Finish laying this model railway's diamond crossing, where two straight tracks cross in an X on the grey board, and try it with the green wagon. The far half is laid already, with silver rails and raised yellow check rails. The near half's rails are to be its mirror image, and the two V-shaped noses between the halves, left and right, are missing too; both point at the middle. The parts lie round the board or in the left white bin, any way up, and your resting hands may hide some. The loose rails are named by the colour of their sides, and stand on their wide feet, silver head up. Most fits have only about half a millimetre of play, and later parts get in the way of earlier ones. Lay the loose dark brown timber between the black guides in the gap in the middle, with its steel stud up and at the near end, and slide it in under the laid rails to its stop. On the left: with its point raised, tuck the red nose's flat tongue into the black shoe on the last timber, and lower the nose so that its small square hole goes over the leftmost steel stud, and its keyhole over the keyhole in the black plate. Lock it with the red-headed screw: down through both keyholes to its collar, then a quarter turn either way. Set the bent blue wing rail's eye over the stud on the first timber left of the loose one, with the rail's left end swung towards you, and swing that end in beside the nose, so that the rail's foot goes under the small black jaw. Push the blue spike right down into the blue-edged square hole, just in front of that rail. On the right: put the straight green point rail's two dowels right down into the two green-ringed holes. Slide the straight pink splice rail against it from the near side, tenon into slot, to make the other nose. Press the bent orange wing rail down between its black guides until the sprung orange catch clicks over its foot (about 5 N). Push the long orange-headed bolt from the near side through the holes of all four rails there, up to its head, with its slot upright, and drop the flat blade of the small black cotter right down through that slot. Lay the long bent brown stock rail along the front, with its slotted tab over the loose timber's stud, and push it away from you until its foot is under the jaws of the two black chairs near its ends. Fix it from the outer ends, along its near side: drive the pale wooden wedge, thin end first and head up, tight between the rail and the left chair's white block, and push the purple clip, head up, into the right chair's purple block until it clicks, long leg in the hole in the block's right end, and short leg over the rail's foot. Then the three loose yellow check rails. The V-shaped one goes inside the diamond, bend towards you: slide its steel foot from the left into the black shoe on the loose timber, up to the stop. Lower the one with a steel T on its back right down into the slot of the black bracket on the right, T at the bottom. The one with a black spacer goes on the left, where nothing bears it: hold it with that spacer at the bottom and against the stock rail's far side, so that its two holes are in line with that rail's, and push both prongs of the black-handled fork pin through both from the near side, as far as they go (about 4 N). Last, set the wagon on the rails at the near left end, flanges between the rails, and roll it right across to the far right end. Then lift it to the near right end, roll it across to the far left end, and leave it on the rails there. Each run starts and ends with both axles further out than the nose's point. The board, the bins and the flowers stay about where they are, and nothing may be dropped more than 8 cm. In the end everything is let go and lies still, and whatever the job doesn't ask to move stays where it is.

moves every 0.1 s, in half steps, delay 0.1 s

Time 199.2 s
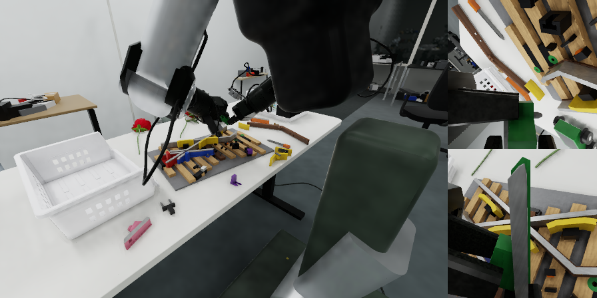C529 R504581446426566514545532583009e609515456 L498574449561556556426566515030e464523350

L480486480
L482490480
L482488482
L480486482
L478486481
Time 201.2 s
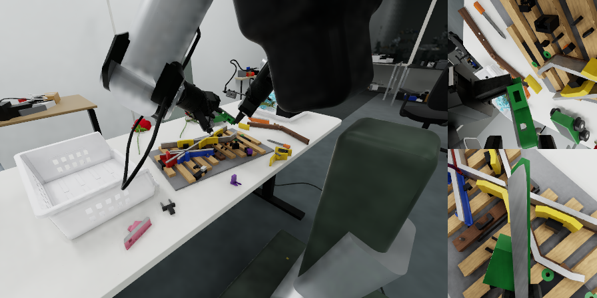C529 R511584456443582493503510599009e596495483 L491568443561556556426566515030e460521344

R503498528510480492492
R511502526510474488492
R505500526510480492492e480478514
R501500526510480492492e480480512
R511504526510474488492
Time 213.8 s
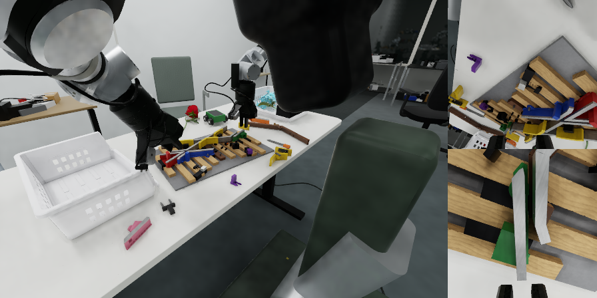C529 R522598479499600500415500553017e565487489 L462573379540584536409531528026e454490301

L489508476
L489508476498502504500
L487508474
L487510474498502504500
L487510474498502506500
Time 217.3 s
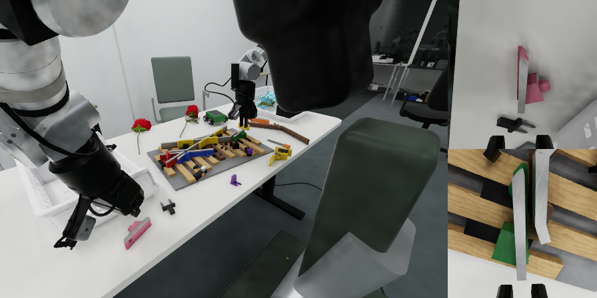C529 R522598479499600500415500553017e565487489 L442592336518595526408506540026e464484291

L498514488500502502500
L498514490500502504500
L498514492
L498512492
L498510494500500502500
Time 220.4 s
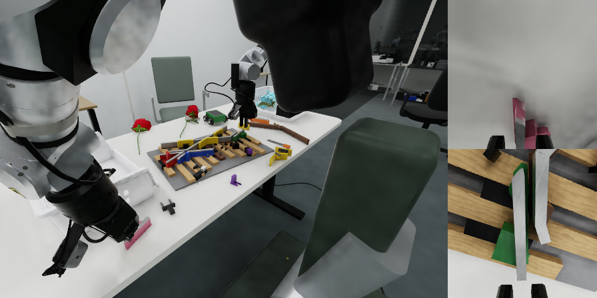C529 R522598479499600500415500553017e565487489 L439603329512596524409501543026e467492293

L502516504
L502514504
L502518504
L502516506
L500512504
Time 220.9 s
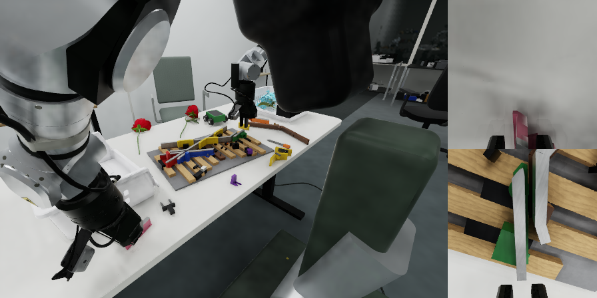C529 R522598479499600500415500553017e565487489 L440608331512596524409501542026e467496295

L500512502
L502512502
L500508502
L500504502
hold
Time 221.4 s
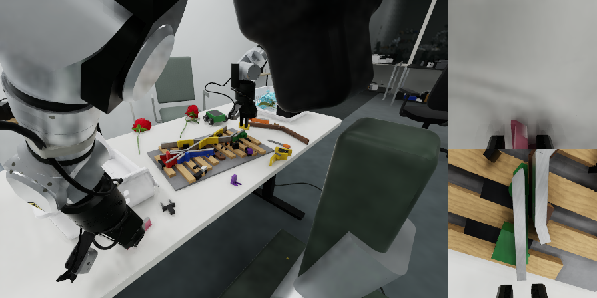C529 R522598479499600500415500553017e565487489 L440610331512596524409501543026e467498296

L500502500500500502474
L500500500500500502474
L502500498500500500488
L500500498500500500492
L500500498500500500491
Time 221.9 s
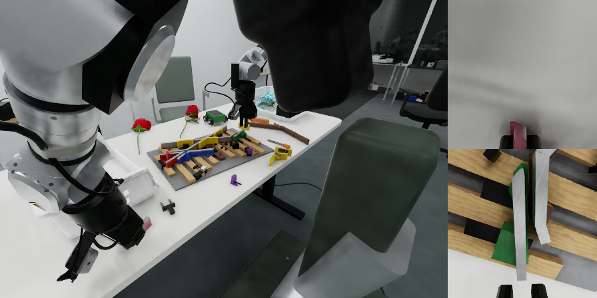C529 R522598479499600500415500553017e565487489 L440611332511596524410500543009e468498296

L500500500500500500491
L500490500
L500482500
L498466496
L498454496
L496470496
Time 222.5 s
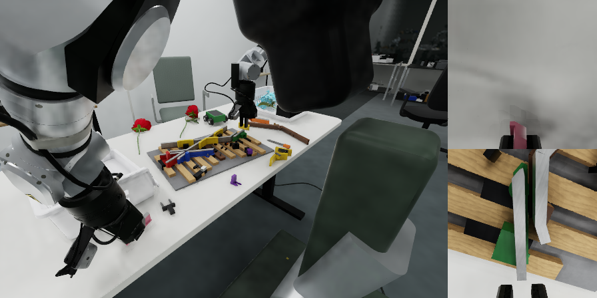C529 R522598479499600500415500553017e565487489 L441606332512596525409500542009e467495294

L498490496
hold
hold
L496498500
L496498500
hold
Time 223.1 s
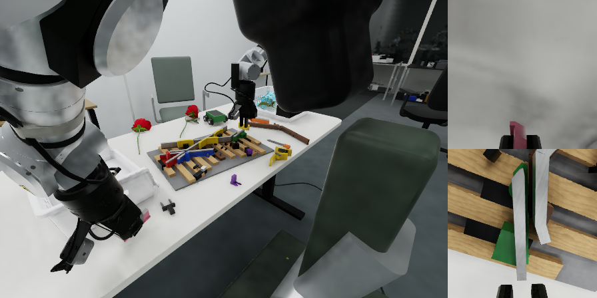C529 R522598479499600500415500553017e565487489 L440603331512596524410500543009e467491293

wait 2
R500500498500504500500 L502492508
R498498496500508500500 L506482514500502500491
R498498494498510500500 L508478518
R498498494498510500500 L508480514498504500491
R498496492500518502500 L510482516
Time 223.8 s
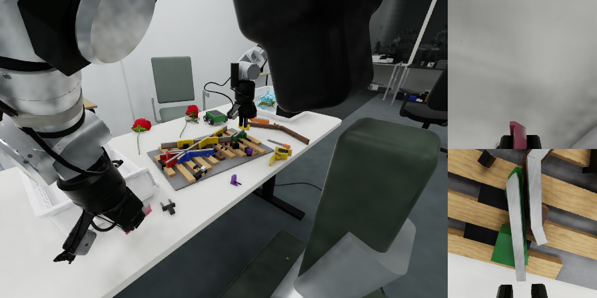C529 R522597478499600499418500558017e565487489 L441600334511596524410500543009e466489292

R498492490498524502500 L512484520500504500491
R498492488496524500500 L512484520
R498496494498516500500 L508490512
R498496492500514500500 L508490512500504500491
R498494488498522500500 L510486516
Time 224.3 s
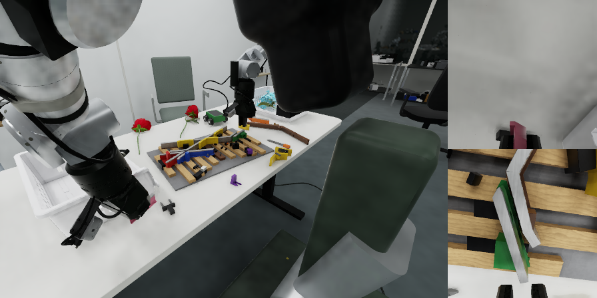C529 R521596476498600498430500571017e566487489 L444596339512596524411500545009e465486291

R494492486498526502500 L512484520
R498494492498516500500 L508490512
R500494492498514500500 L508490512500504500491
R496492490498522500500 L510488516
R496490488498524500500 L511486522500504500491
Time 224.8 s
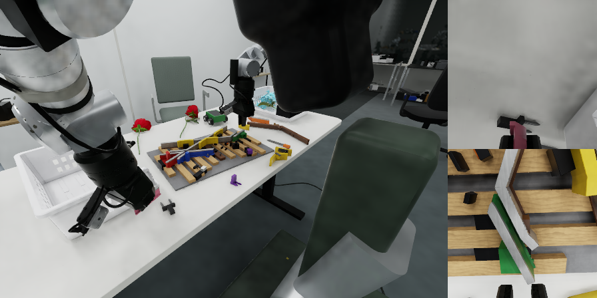C529 R520594474497600497444500583017e567487489 L446593343512597523412499547009e464484291

R498494492498514500500 L506492514
R498494492498514500500e510508498 L506492514
R496492488498524500500e512510498 L510488520500502500491
R496492484496526502500 L513486526
R500496490498514500500 L506492516
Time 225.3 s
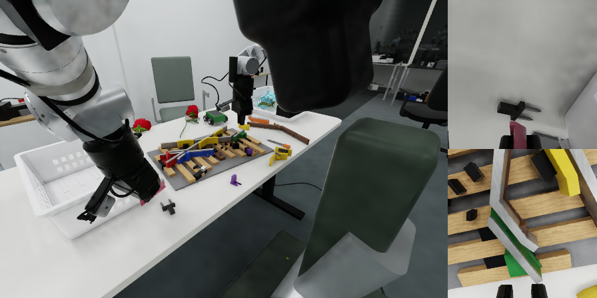C529 R518592471496600496461502592017e568488489 L448590347512597523413499549009e463484291

R498494494498516500500 L506492516500504500491
R494490488498522500500 L510490520
R494488486498524500500 L513488526
R498494490498514500500 L508492516
R498494492498514500500 L510494516500504498491
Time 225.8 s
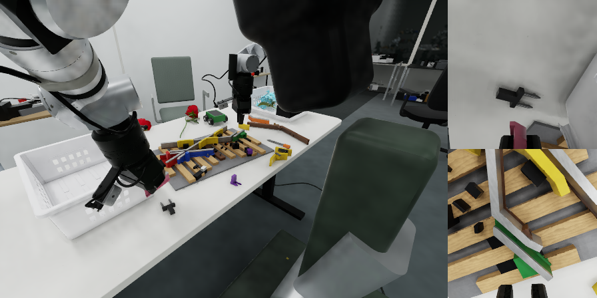C529 R517589469495600495477503597017e569489489 L450587352512597523413499550009e463485292

R498492488496524500500 L512492520
R494488486496526500500 L513490528
R498494492498514500500 L508494518
R496494490498514500500 L510494518500502500491
R496490488498524500500 L512492520
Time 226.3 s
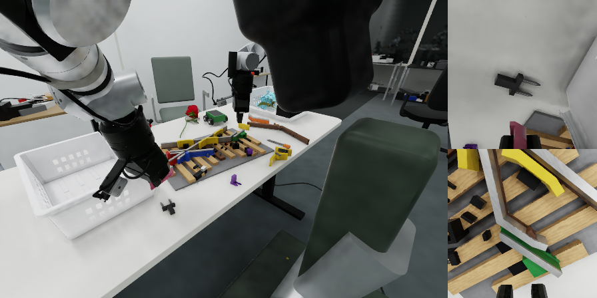C529 R516587466494600494494506600017e570489489 L452586356513597522414500551009e462486293

R494488484496526500500 L515490528502504500491
R498494490498514500500 L510494518e508514502
R498494492498514500500 L510494518e508516504
R496490488496522498500 L513492522500502498491
R494488486496526498500 L513490528
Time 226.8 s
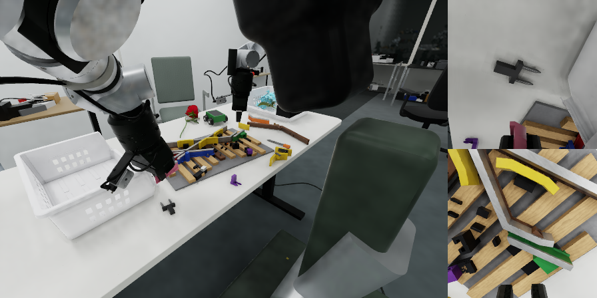C529 R515585464493599493512508599017e570489489 L455584361513597522415500553009e463489293

R496492490498514500500 L508494518
R496494486498514500500 L510494518
R496490486496522500500 L515494522500502500491
R494488482496524500500 L515492530
R498494490498514500500 L508496518
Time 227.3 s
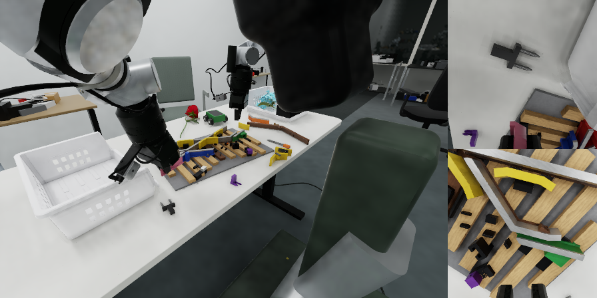C529 R513582461491599492531510595017e571490489 L457582366514597521416500554009e462491295

R496494490496514500500e506512496 L510496518500504500491
R494490486496522500500 L515494522
R494490480496526498500 L515490530
R498494486496514498500 L508494518
R494492488496514500500 L510496518502504500491
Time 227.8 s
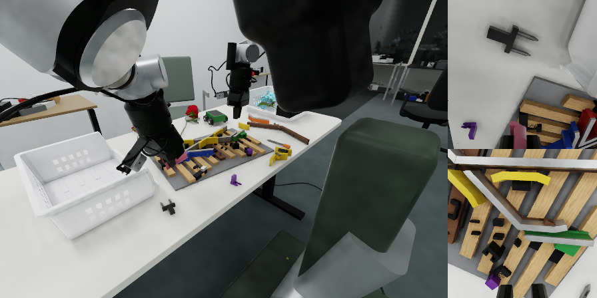C529 R512580458491599491547512587017e572491488 L460580371514597521417500556009e462495298

R494490486496522500500 L513494522
R494490484496524500500 L515492530
R496494488498514500500 L510496520e504520512
R496494488496514500500 L510496518500502498491
R494490484496522498500 L513494522
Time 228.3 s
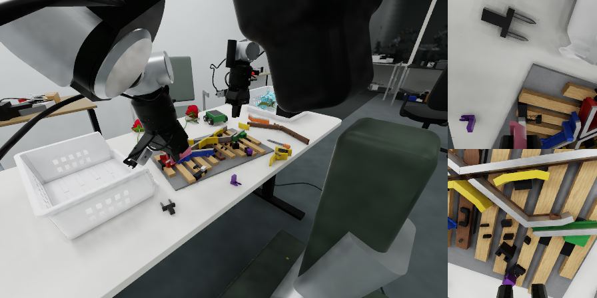C529 R510578456489599490561514578017e572492488 L462579375514597521418500557009e461498300

R494490482496524498500 L515492530500504500491
R496494486496514500500 L510496520
R498494488496514500500 L510496520
R496490486496522498500 L513494522
R494490486494524498500 L517492530502504500491
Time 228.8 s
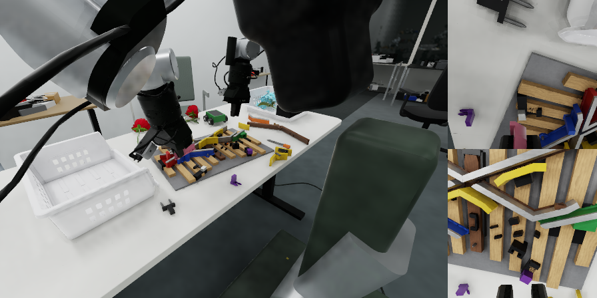C529 R509575453488599489574516565017e572493487 L465578380514597520419500558009e461502304

R494494488496514500500 L510496520
R496494488496514498500 L510496518
R494492484496522498500 L513496522
R492490482494526500500e504516492 L515494530500504498491
R496494488496514500500 L510496520
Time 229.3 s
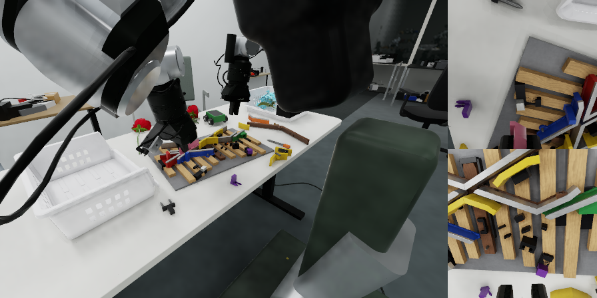C529 R508573451487598488585517549017e572494487 L467576386515597520420500560009e460506308

R498496488496514498500 L510498520e506518516
R496492486496522498500 L515498522e508524520
R494490484494524498500 L517494530502502500491
R496494488496514498500 L508496518
R496496488496514498500 L510496518
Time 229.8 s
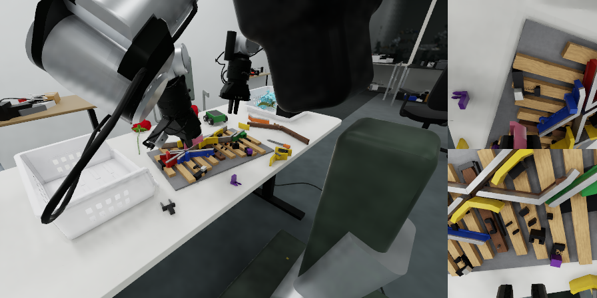C529 R506571448487598487593517534017e572496486 L470575391515597520421499561009e461510313

R494492486496522498500 L513498522500504500491
R494492484494524500500 L517496530
R496496488496512500500 L510498518
R496496488496514498500 L510498518
R494492488494522498500 L513498522498502500491
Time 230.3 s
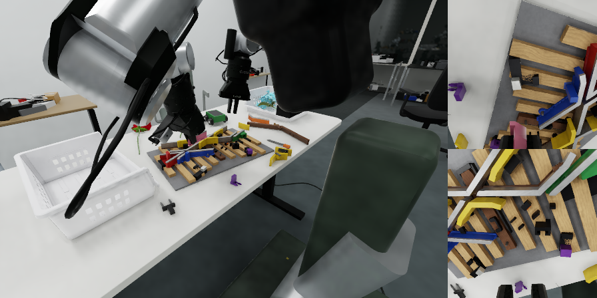C529 R505570446486598486597517518017e572498485 L472575395515597520422499562009e461513317

R494492486494524498500 L515498530500504498491
R498496490496514498500e502516490 L510498520
R496496488496514500500e502516490 L510498518
R494496486494522498500 L515498522498504500491
R494494484494524496500 L515498530
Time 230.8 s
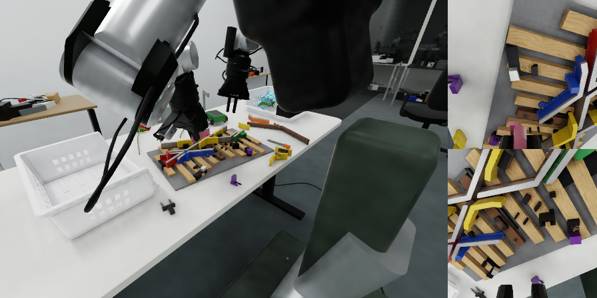C529 R504568444484598484599516499017e573500483 L475574400516597519423500564009e461516323

R496496488496514498500 L510498520
R496496488496514500500 L510500518
R496496488494522498500 L513502522500504500491
R494496486494524498500 L517500528
R496498490496514498500 L510500518
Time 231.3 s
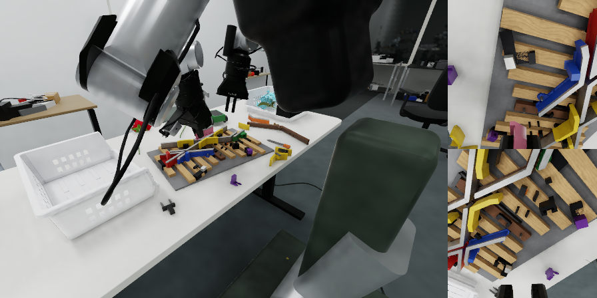C529 R503567442483597483597513480017e573502482 L477574406516597519424500565009e461518329

R498496490496514498500 L510500518
R496496490494522498500 L513502522500504500491
R494496486492524498500 L517500528
R498498490496514498500 L510500518
R498498492496514498500 L510502516500504500491
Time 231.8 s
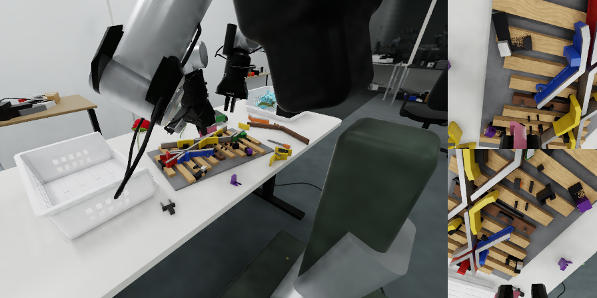C529 R502566440482597482593510464017e573504480 L480574411516597519425499567009e461520335

R496498490494520498500 L510504518
R496498490494518498500 L513504522
R496500490496516498500 L510504520
R496500492496516498500e502518484 L510504516498504500491
R498500490496514498500e502518486 L510504514e492498520
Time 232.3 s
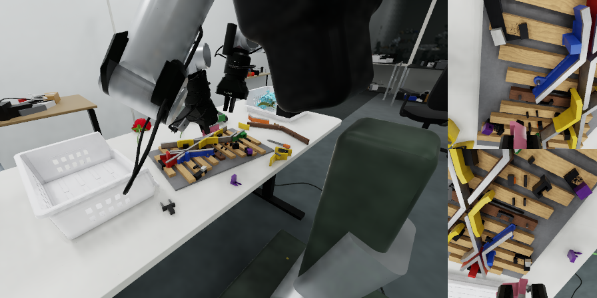C529 R501566438481596482586507450017e573506479 L482576415516597519426499568009e462522339

R498500490494514498500 L508504514e492496516
R498498492496512498500 L506506512
R498500494496510498500 L506506512500502500491
R498500494496510498500 L508504512
R498500494498508498500 L506502510
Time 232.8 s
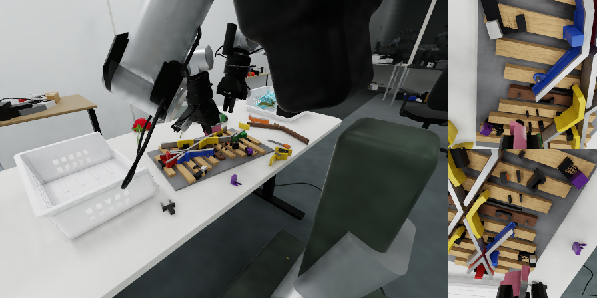C529 R500565437481596480580504441017e573509477 L484577418516597518427500569009e462522343

R498502496498506500500 L506502508
R498504496498506500500 L506502510502504500491
R498506496498506498500 L506502510
R498506494498506498500 L506502508
R498506496498508498500 L506502508
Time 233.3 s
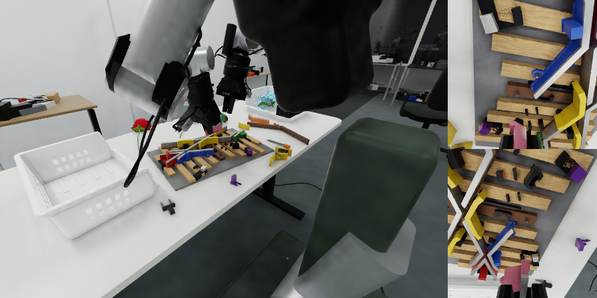C529 R500566436480596480577503436017e573510476 L484578420517597518428499570009e462522344

R500506496498506498500 L506502510
R498506496498506500500 L506502510
R498506496498506500500 L506502508e492496512
R498506496498506498500 L506502508500502500491e492496512
R498506496498508498500 L502502508
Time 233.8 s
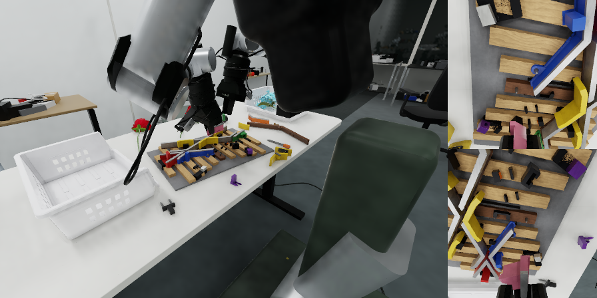C529 R499567436480596480574501433017e573511475 L486578422517597518428499570009e462522346

R498506496498508498500 L504502508
R500504496 L506502506
L504500502
hold
hold
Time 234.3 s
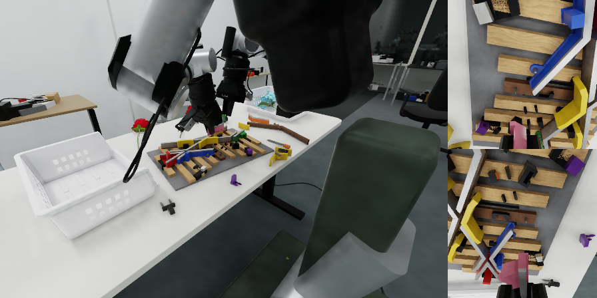C529 R499568435480596480572500430017e573512474 L486579423517597518429499570009e462522348

hold
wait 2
R496508498
R494514496
R496516492500498502500
R496514492
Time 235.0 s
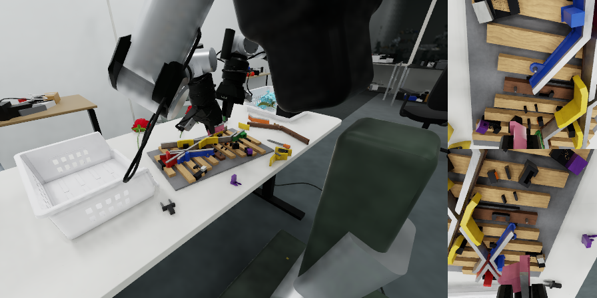C529 R498570435480596480571500430017e572512473 L486579423517597518429499570009e462522348

R498514494
R498514494
R498512496
R498510496
R498510496
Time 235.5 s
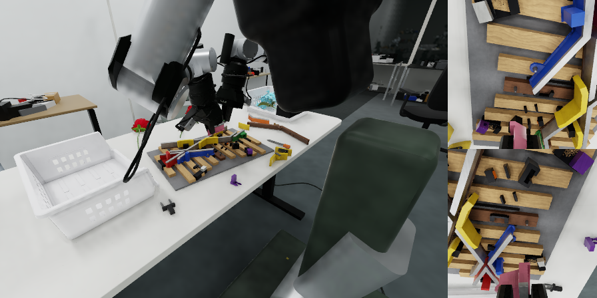C529 R498573434480596480571501430017e572513472 L486579423517597518429499570009e462522348

R498510494
R498506496
R498506496
R498508496
R498508496
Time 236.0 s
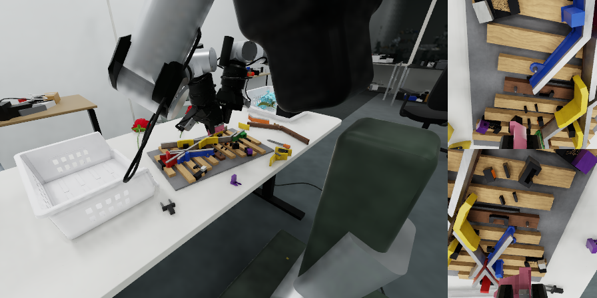C529 R497575434480596480571501430017e572514471 L486579423517597518429499570009e462522348

R498508496
R500508496
R500508496
R498508498
R498508498
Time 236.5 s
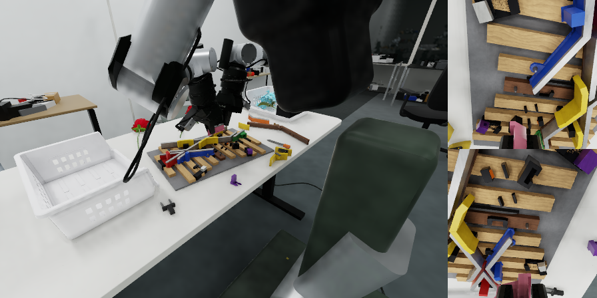C529 R497577433480596480571501430017e572515470 L486579423517597518429499570009e462522348

R498506496
R500504496500498500483
R500502498500498500483
R500500500500498502492
R500500500500498500492
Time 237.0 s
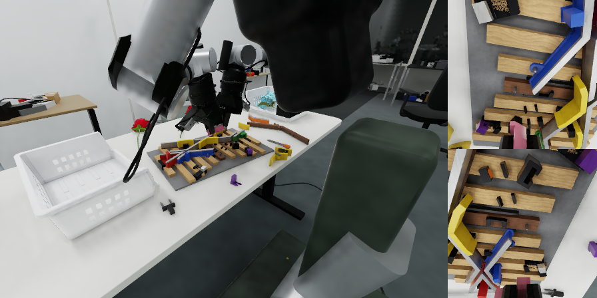C529 R496578433480596480572501430009e571515470 L486579423517597518429499570009e462522348

R500500500500500500492
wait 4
L500500502500502498514
L500500502500502500511
L496488498500500500508
L494478494
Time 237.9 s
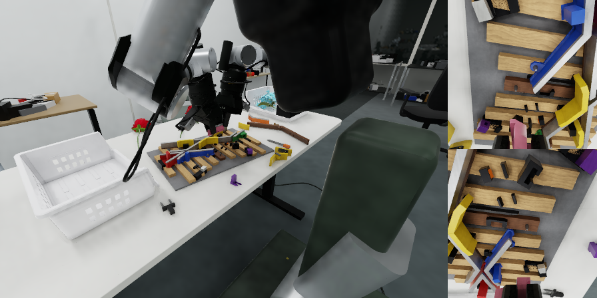C529 R496578433480596480572501431009e571515470 L487578423518597518430500571019e461522348

L490474494
L490476496
L490476496
L490474494
L490472494
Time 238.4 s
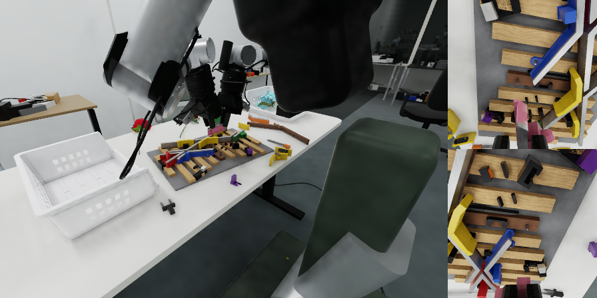C529 R496578433480596480572501431009e572515470 L486572422518597518430500571019e459521348

L490474494e472482503
R510504506500504500492 L492486498e472482505
R518508514500508500492 L492498500
R524512519502510498492 L496502498
R522510517502508498492 L496502498
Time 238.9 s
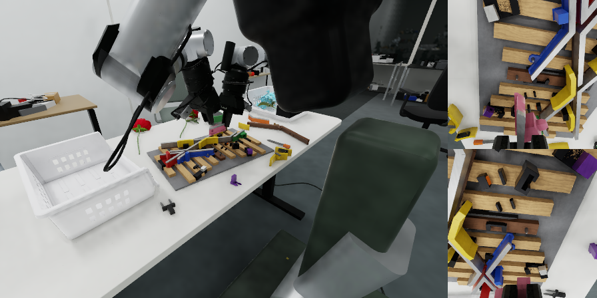C529 R499579434479596481569501428009e574515470 L485568421518597518430500571019e455518348

R522508517500508500492
R522508519500508500492 Le482486504
R527510521500508498492 Le480484504
R524510519500510498492 L496500498
R524508519502510500492
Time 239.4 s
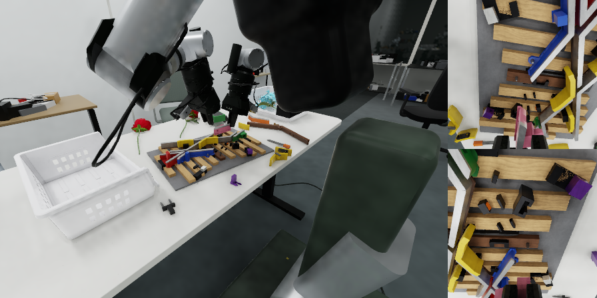C529 R504581439478596482564500423009e581514471 L484568421517597518430500571019e453516348

R524508517502508500492
R526510519500508498492
R522508517500508498492
R522508517500508498492e528500493 Le486488504
R522508517500508500492e530500491 Le486488504
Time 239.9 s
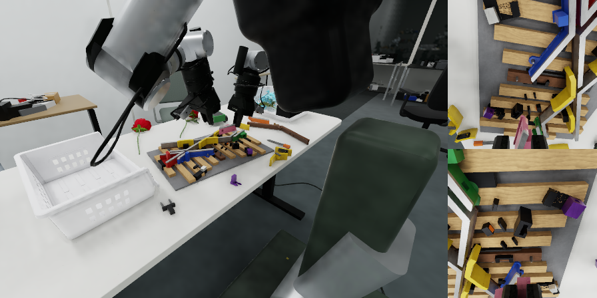C529 R510583443477596484557500418009e588513471 L484568421518597518430500571019e453516348

R526510517502508500492
R526510517502508498492
R524508519500508498492
R524508519500508500492
R526508519500508500492
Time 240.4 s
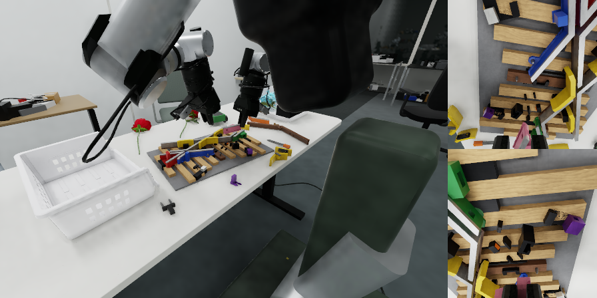C529 R515584447476596486551500414009e594512470 L484568421517597518430500571019e452515348

R524508515500508498492
R522510517500508498492
R522510517500508498492 Le490492504
R524512519502508498492 Le490490504
R524512519502508498492
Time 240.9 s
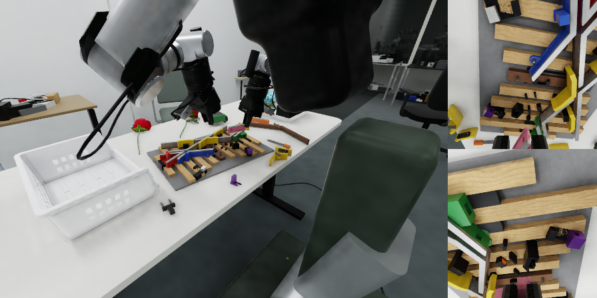C529 R520586452475596488545500411009e600509469 L484568421518597518430500571019e451514349

R526514519500510498492
R526514519500510498492e524496487
R528512519500510498492e524498487
R524512515500508498492
R522516515502508498492
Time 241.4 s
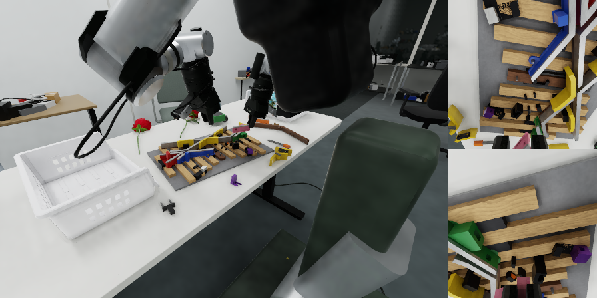C529 R526589456475596489537500407009e605508468 L484568421517597518430500571019e450514349

R520518516502510498492
R522520515500512498492
R522520515500512498492
R520518516500510498492
R518516514500508498492
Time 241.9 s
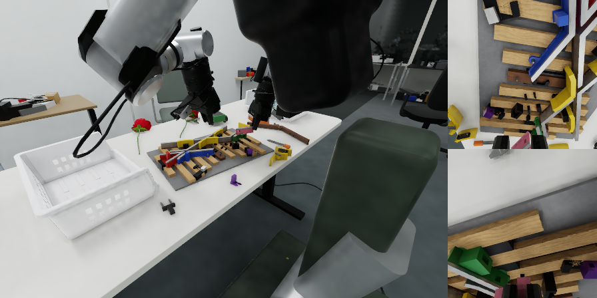C529 R530593459475596492529500404009e609508466 L484568421517597518430500571019e450514349

R516514514502508498492
R516514512502508498492
R512510508
R506512502
R502514502
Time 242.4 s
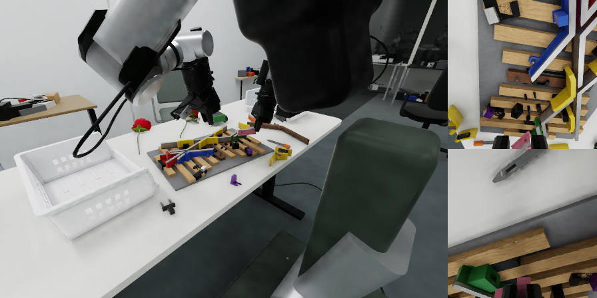C529 R533596462475597494523500403009e610508464 L484568421517597518430500571019e450514349

R502516500
R500514500
R500512498
R500510498
R500510500 Le492494504
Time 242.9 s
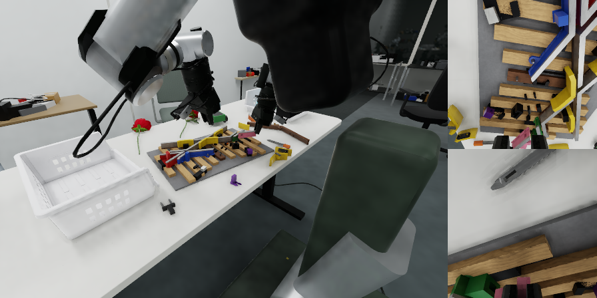C529 R534599462475597494523500403009e610509464 L484568421517597518430500571019e450514349

R500510500 Le492494504
R498510500
R498510500
R500508500
R500508500
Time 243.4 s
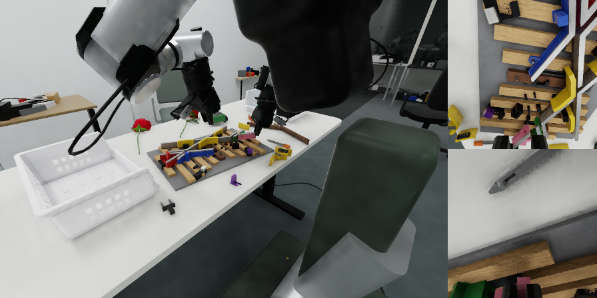C529 R534601462475597494523500403009e609510463 L484568421518597518430500571019e449513349

R500510500
R500510500e500510488
R500510498e500508488
R502510498
R502506498
